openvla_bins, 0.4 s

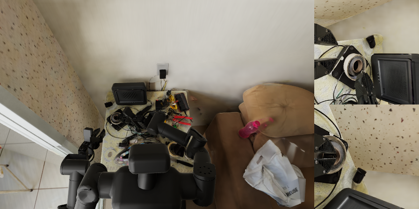R -260 84 1342, -74 -9 66, 47 -77 42, 11. L -364 171 1251, 14 -41 90, 99 15 -8, 26. Camera 1302, 0 -48 -87

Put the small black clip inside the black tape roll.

123 128 131 128 128 128 0 128 128 128 128 128 128 63
